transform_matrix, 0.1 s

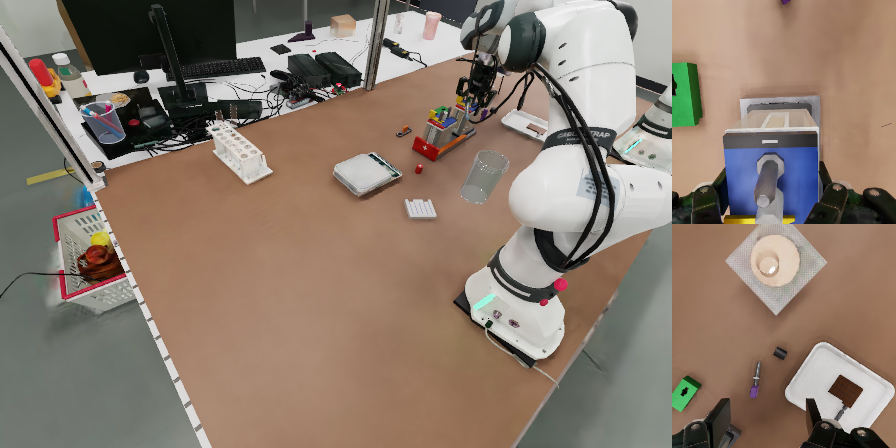R 534 -347 311, 0 0 -100, -77 -64 0, 66. L 504 -40 105, 0 -1 -100, -100 -5 0, 67. Camera 4 1103 672, 47 -47 -75, -64 -76 8
right matrix: 0.644 -0.765 -0.001 0.534 -0.765 -0.644 -0.001 -0.347 0.000 0.001 -1.000 0.311; gripper: 0.066
left matrix: 0.054 -0.999 0.003 0.504 -0.999 -0.054 -0.008 -0.040 0.008 -0.003 -1.000 0.105; gripper: 0.067

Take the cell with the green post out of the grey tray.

right matrix: 0.645 -0.764 -0.001 0.534 -0.764 -0.645 -0.001 -0.347 0.000 0.001 -1.000 0.311; gripper: 0.067
left matrix: 0.055 -0.998 0.003 0.506 -0.998 -0.055 -0.007 -0.057 0.007 -0.003 -1.000 0.106; gripper: 0.027
